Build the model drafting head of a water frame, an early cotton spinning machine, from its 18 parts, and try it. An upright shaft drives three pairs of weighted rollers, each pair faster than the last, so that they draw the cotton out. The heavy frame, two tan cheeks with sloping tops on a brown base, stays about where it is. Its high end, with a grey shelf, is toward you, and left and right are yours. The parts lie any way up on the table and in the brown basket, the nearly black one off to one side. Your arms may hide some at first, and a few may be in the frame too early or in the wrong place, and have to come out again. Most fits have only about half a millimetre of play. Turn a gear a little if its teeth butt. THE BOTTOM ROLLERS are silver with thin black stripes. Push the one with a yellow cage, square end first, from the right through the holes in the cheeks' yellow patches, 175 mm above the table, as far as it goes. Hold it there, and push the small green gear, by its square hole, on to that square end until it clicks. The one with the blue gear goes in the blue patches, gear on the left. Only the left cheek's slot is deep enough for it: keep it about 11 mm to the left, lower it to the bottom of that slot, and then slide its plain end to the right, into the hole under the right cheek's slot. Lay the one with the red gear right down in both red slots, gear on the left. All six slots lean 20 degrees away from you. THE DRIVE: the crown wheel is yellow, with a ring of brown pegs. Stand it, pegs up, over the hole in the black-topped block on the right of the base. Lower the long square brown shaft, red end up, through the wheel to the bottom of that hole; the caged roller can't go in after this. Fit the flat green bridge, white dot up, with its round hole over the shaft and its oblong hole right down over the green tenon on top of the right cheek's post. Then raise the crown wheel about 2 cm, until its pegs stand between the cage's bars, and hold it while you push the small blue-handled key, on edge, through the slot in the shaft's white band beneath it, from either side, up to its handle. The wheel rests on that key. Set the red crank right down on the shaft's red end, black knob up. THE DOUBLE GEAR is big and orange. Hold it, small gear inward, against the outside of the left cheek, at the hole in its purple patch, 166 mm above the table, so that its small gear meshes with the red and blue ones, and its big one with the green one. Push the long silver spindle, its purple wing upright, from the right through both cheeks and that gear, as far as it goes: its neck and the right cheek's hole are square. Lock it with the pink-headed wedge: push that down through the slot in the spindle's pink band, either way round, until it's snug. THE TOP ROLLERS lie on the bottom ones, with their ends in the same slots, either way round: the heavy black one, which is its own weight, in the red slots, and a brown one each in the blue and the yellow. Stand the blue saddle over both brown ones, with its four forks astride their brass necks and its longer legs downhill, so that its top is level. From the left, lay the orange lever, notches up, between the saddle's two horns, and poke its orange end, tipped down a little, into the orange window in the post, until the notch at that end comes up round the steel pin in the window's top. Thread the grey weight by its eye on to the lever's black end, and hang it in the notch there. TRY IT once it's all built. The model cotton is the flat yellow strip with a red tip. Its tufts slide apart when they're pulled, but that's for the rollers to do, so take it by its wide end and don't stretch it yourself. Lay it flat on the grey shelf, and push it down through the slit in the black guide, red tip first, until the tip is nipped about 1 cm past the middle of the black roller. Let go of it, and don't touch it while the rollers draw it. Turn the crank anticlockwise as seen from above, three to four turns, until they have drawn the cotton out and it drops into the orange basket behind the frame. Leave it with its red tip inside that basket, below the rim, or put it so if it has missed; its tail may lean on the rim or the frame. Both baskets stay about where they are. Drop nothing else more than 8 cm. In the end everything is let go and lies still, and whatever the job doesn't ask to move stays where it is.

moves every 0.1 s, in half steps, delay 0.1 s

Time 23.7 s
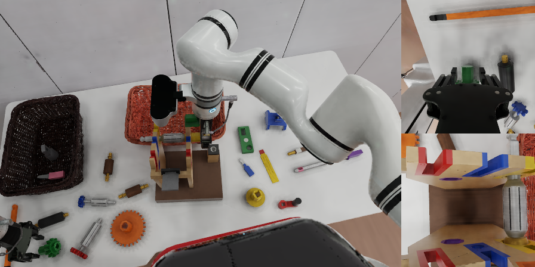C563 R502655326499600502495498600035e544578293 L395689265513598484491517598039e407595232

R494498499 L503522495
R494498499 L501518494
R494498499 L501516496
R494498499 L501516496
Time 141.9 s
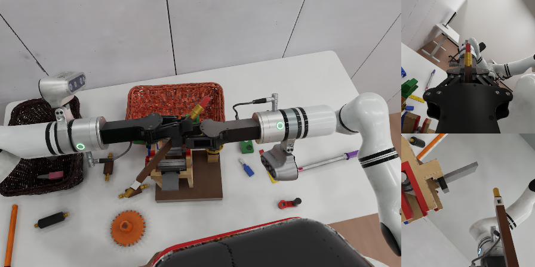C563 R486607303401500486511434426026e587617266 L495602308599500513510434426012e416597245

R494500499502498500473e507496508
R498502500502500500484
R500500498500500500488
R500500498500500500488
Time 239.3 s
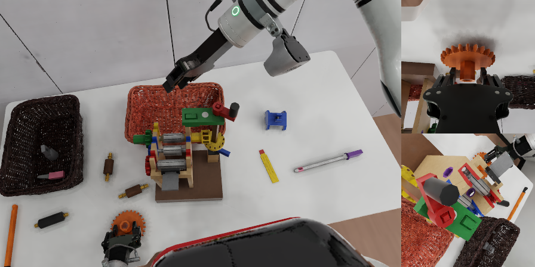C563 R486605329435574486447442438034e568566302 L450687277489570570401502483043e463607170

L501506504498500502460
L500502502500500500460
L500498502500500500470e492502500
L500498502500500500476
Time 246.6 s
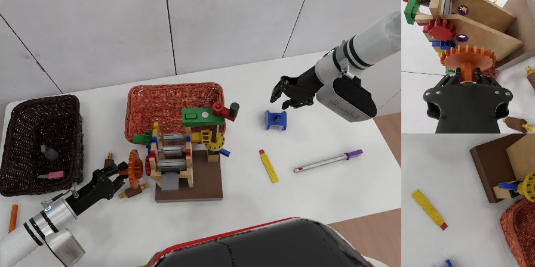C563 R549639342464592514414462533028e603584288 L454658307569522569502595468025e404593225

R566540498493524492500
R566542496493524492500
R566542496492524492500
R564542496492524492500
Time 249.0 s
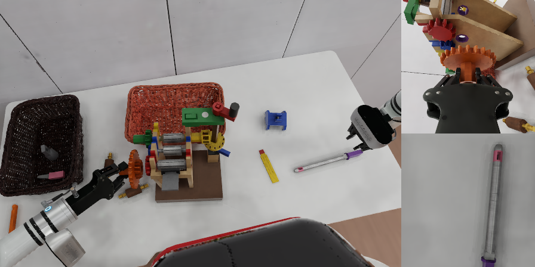C563 R609678334500600505462495592028e611593277 L454658307569522569502595468025e404593225

R525524491497510497500
R517520496498508498500
R513516495498508498500
R511514496496506499500
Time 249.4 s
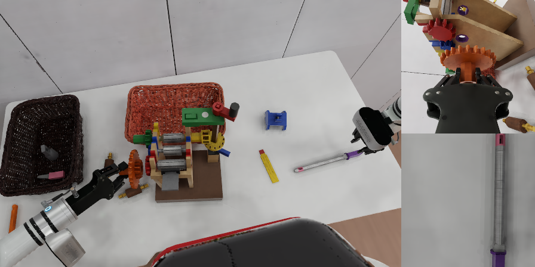C563 R615683332502600503469498595028e610593278 L454658307569522569502595468025e404593225

R509512498498504500500
R506510499500504500500
R507510497498504498500
R510512494498504498500
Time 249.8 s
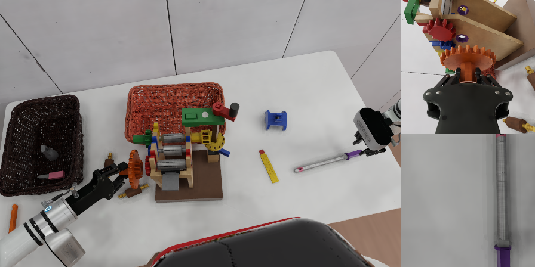C563 R617684332503600502472499596028e610593278 L454658307569522569502595468025e404593225

R502508498
R500504498
hold
hold
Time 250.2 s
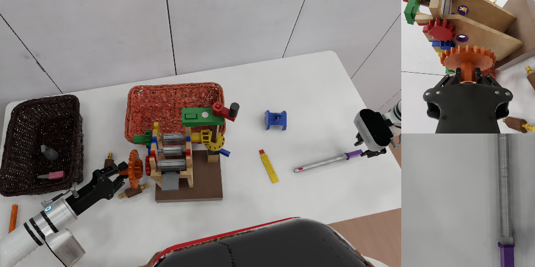C563 R617685332504600501473500596028e609594279 L454658307569522569502595468025e404593225

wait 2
R498520500
R500532500
R498532500
R498524502
R498520502
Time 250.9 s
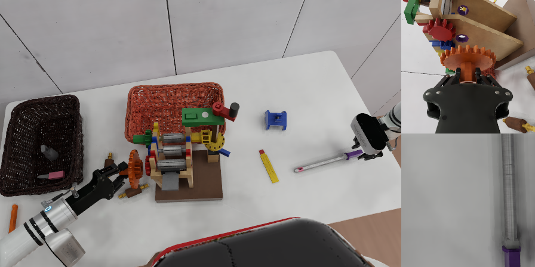C563 R618691331504600501473500596028e607595280 L454658307569522569502595468025e404593225

R498516502
R498514502
R498516502
R500516502
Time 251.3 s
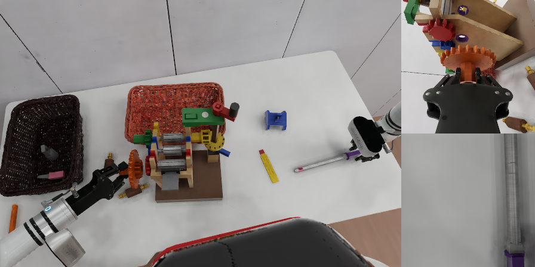C563 R618694331504600501473500596028e605595281 L454658307569522569502595468025e404593225

R498512502
R497504503500500500472
R498502502500500500472
R497500503500500500483
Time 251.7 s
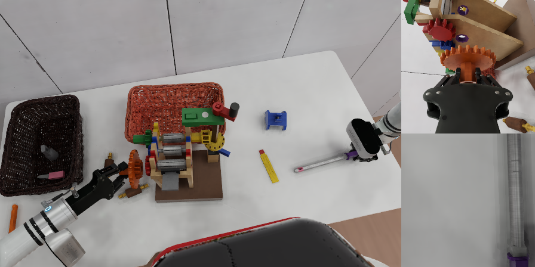C563 R618696331504600501473500596012e604595282 L454658307569522569502595468025e404593225

R498500502500500500488
R498500502500500500489
R498500502500498500488
hold
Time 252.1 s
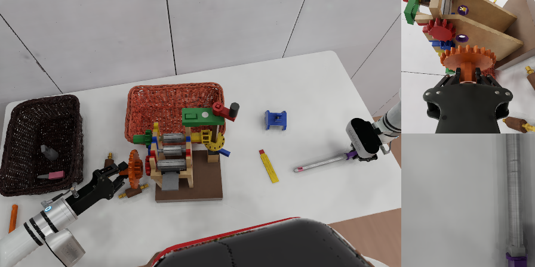C563 R618696331504600501473500596012e604595282 L454658307569522569502595468025e404593225

hold
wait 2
R500474500
R498446500
R479444493500502500490
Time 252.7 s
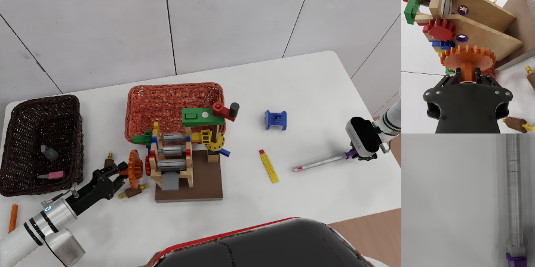C563 R616691332504600501473500596012e605595280 L454658307569522569502595468025e404593225

R457456482500506500490
R449468481500504502490
R450474477498502502490
R444474477498504500490
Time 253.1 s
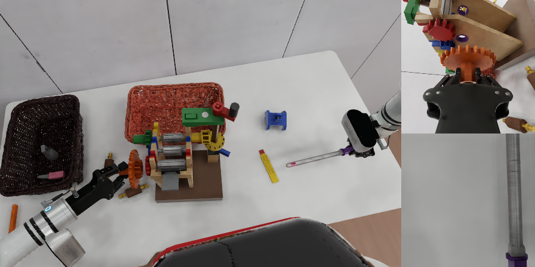C563 R608684329503600501477500597012e609596276 L454658307569522569502595468025e404593225

R437476480500504500490
R437476480500504502490
R437474478500504502490
R437474480500504500490
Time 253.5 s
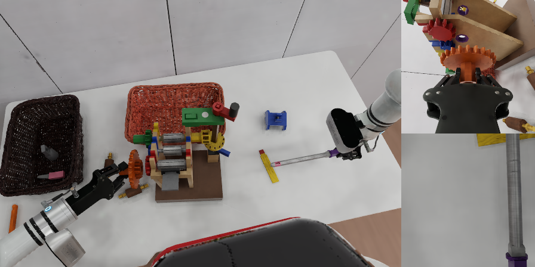C563 R594678325502600501482500598012e608599275 L454658307569522569502595468025e404593225

R436476482500504500490
R434474481
R434472483500502502490
R434472483500504502490
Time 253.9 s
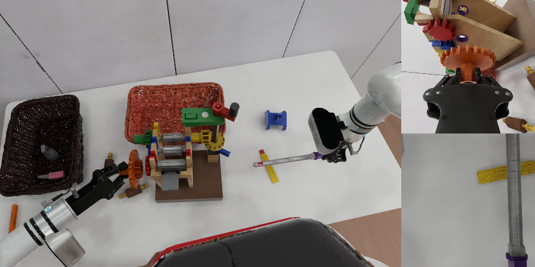C563 R581673321502600500486500599012e604601276 L454658307569522569502595468025e404593225

R432472483
R434474483500502500490
R434474483500504502490
R432472483502504502490
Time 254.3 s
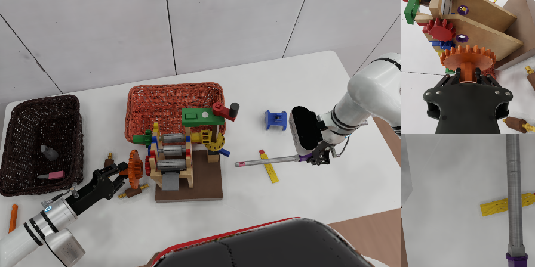C563 R568667318501600500490500599012e598602280 L454658307569522569502595468025e404593225

R432472483502504502490
R438474484
R446476486500502500490e478482526
R455480490e488476526
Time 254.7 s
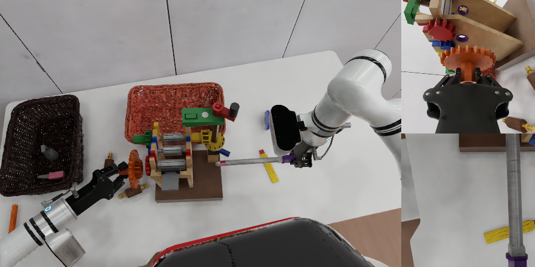C563 R556663313501600499494501600012e591602283 L454658307569522569502595468025e404593225

R466482497
R480488500
R482492496500500500490
R483492494e505480513
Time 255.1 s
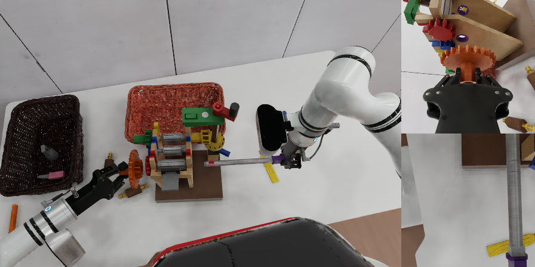C563 R551660313501600500494500600012e589599287 L454658307569522569502595468025e404593225

R483492494500502502490e509474516
R487490501
R489492502
R486492499
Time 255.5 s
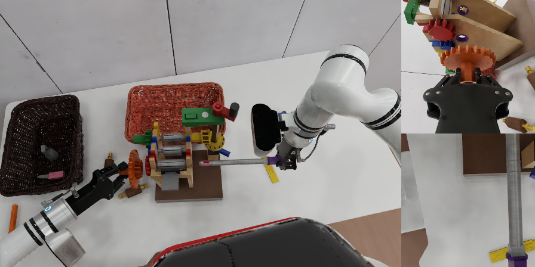C563 R548659312500600500496500600012e589596289 L454658307569522569502595468025e404593225

R485492495e501480513
R491496496e507476514
R497494503
R501496504
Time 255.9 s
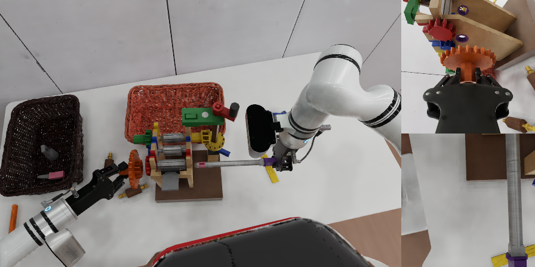C563 R546658311500600500495500600012e589594290 L454658307569522569502595468025e404593225

hold
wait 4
R496500501500502500490
R492498500
R487500501
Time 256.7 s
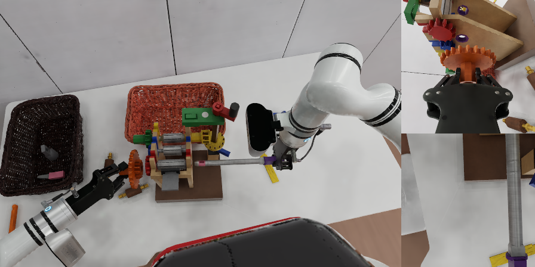C563 R545658312500600500496500600012e589593291 L454658307569522569502595468025e404593225

R486502499
R484502499e493482513
R482500498e493480513
R469496503
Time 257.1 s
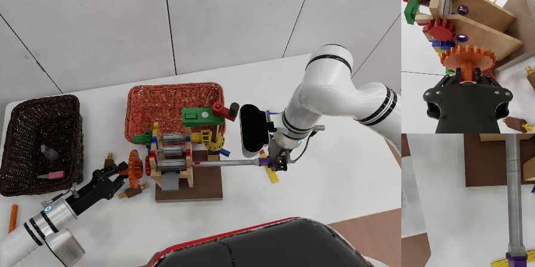C563 R542658311500600500496500600012e586592292 L454658307569522569502595468025e404593225

R455498500
R445500498
R447500499
R466500499
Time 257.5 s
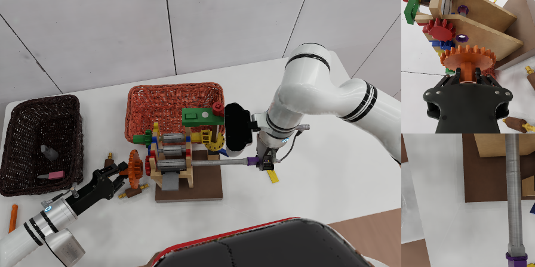C563 R533658311500600500496500600012e580590294 L454658307569522569502595468025e404593225

R471500500
R471502500e477486509
R469500499e475486509
R478498499
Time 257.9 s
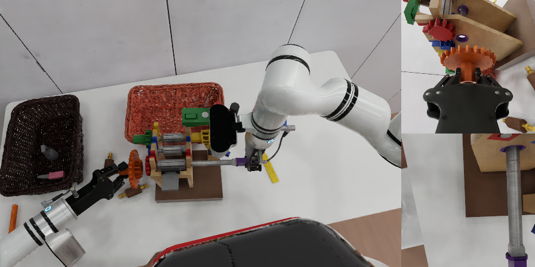C563 R527658311500600500496500600012e576589296 L454658307569522569502595468025e404593225

R482500498
R482500500
R485500501
R486500499
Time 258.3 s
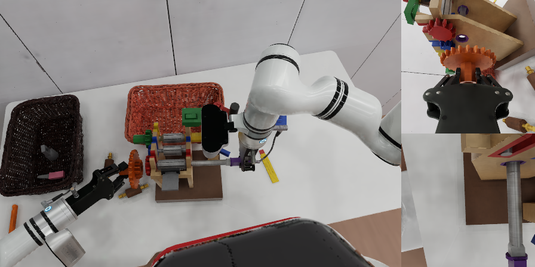C563 R525658311500600500496500600012e573588296 L454658307569522569502595468025e404593225

R484502499
R486502499
R494500501
hold
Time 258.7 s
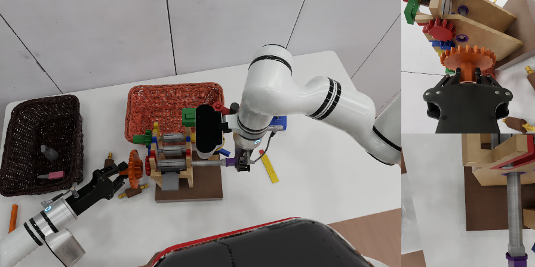C563 R522658310500600500496500600012e571588296 L454658307569522569502595468025e404593225

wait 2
L513498499
L525498499
L529498500
L524500501e497504477
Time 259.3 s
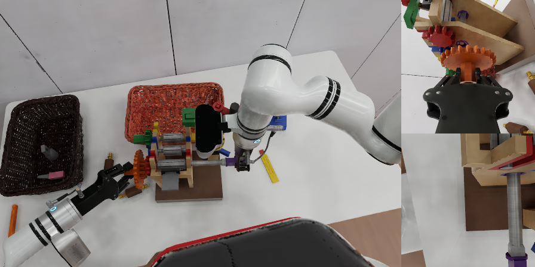C563 R522658311500600500496500600012e571588296 L459658307569522569502595468025e404593224

L515500499e499506475
L509502496
L509502498
L510500502
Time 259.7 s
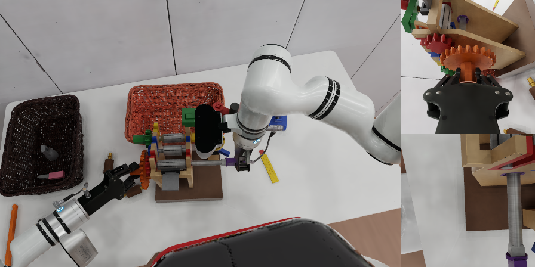C563 R522658311500600500496500600012e571588296 L461658307569522569502595468025e404594222

L508502502
L505496503
L503490507
L499490506494500501490e490486492
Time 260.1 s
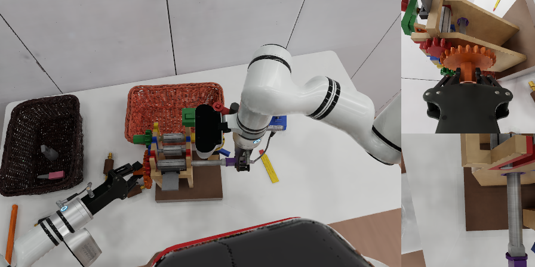C563 R522658311500600500496500600012e571588296 L463658307569522569502595468025e404593222

L499492504487500501490e485478493
L498494500487500501490
L498496500487500501490
L499496504500500502490
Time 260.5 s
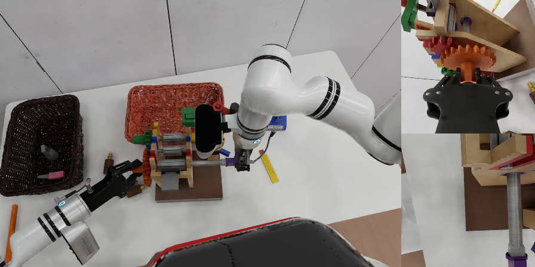C563 R522658311500600500496500600012e571588296 L463657308569528567502591459025e402591221

L499494504514500501490
L500496502518500500490
L502498500518500500490
L502498500520500500490
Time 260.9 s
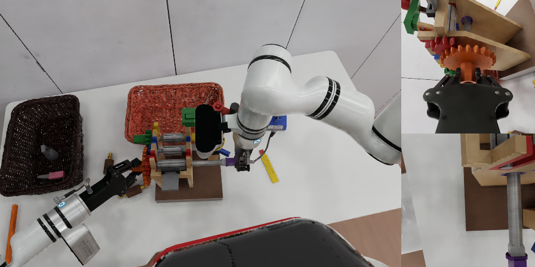C563 R522658311500600500496500600012e571588296 L462656309568522570500595470025e404594221

L502498498523500499490
L502500498523500499490
L504498501523500499490
L504498501515500499490
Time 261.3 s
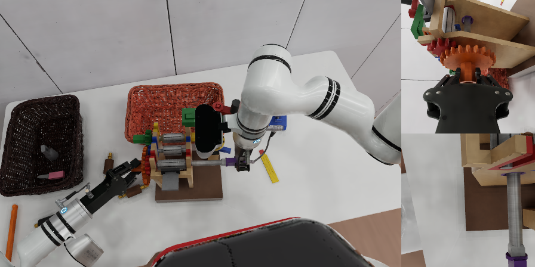C563 R522658311500600500496500600012e571588296 L462655309568511572499599486025e408601220

L506498501
L502498500
hold
hold
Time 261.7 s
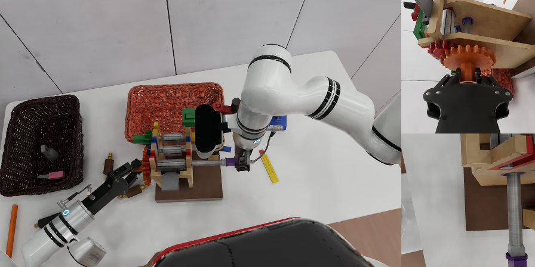C563 R522658311500600500496500600012e571588296 L462655309568509572500599488025e411603221

L502498500500500500507
hold
hold
hold
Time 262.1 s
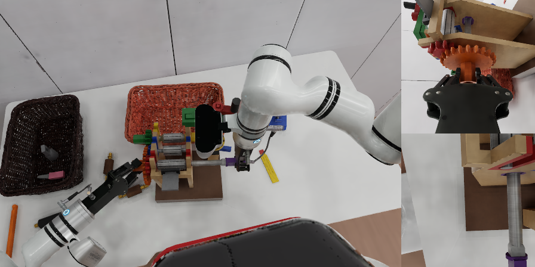C563 R522658311500600500496500600012e570588296 L463655309568509572500599488025e411603221

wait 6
R494500499502500498505
R490500500
R485502501
R487502501
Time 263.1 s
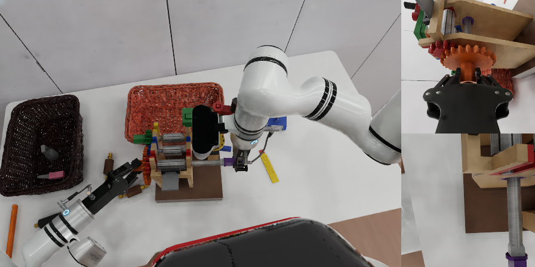C563 R521658310500600501496499600012e568588296 L463655309568509572500599488025e410603221

R478502499
R469500499
R464500498
R464500498
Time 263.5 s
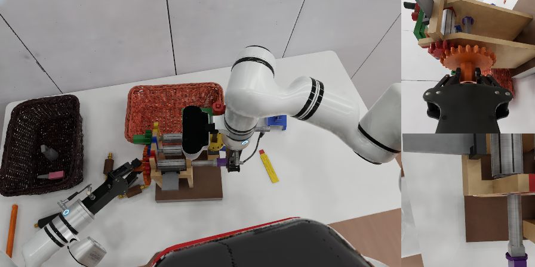C563 R515658310500600500496500600012e564587296 L463655309568509572500599488025e410603221

R464502498
R463502500
R465500500
R467500499
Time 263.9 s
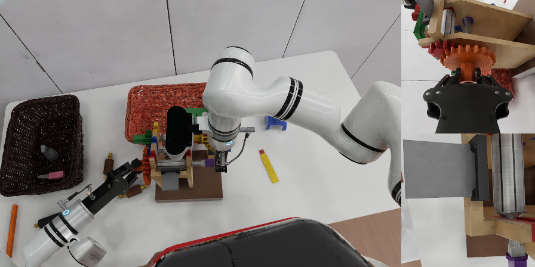C563 R508658310501600500496500600012e558585296 L463655309568509572500599488025e410603221

R478500499
R484500500
R485500501
R484500500
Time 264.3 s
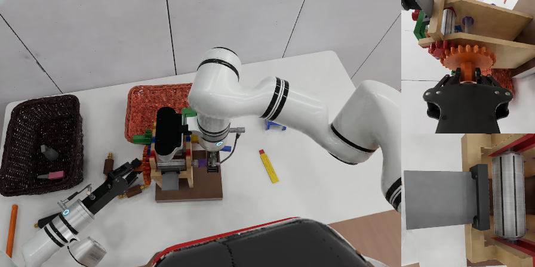C563 R505658310501600501496499600012e553584295 L463655309568509572500599488025e410603221

R484500500
R484500500
R482500500
R480500500
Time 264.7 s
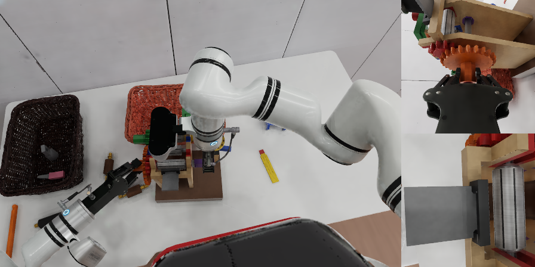C563 R503658310502600500496500600012e551583295 L463655309568509572500599488025e410603221

R480500500
R490500500
R494500501
R494500501
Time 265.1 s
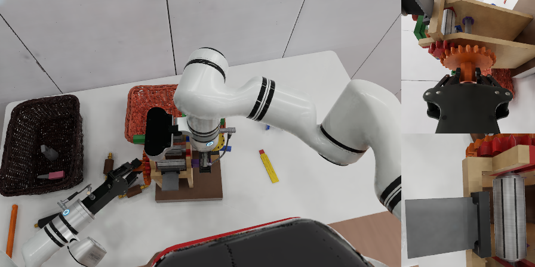C563 R502658310502600501496499600012e550583294 L463655309568509572500599488025e410603221

R494500501
R494500501
R494500501
R494500501
R494500501
R494500501
R494500501
R494500501
R494500501
R496500501500500502490
R498500502
R498500502500500500514
R498500502500500500514
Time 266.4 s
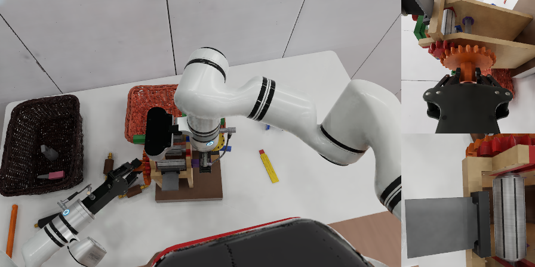C563 R501658310501600500496500600013e550583294 L463655309568509572500599488025e410603221

R500500500500500500512
R511500498
R511500498
R506500499
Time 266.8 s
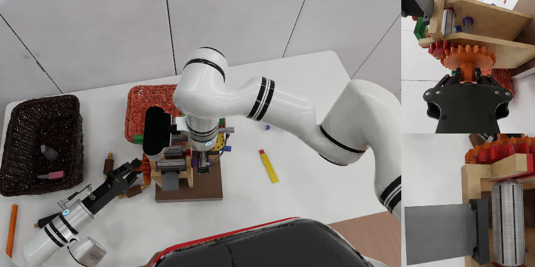C563 R501658310500600501496499600025e549582294 L463655309568509572500599488025e410603221

R504500499
R502476498
R502452500
R497462503
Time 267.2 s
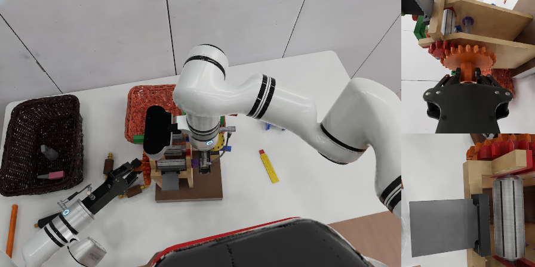C563 R501654309501600500496500600025e549581295 L463655309568509572500599488025e410603221

R500486502
hold
hold
hold
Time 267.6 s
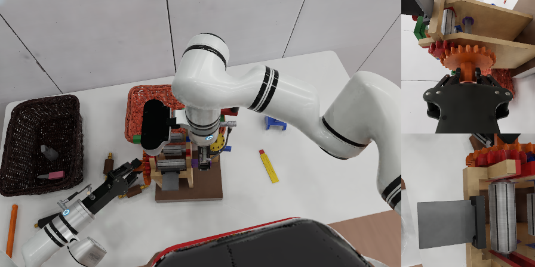C563 R501652310501600500496500600025e549579295 L463655309568509572500599488025e410603221

hold
L500500500500500500514
L500500500500500500514
L498500502500498500510
L497502503
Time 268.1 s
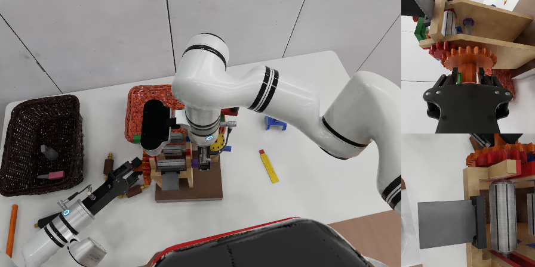C563 R501652310501600500496500600025e549579295 L463655308569508572500599488038e410603221

L495502503
L496502501
hold
L486500489
L480498481
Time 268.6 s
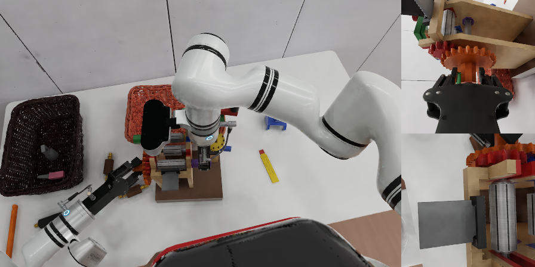C563 R501652310501600500496500600025e549579295 L462655308568508573500599488038e410603220

L476498478
L487500485
L491500486
L491500486
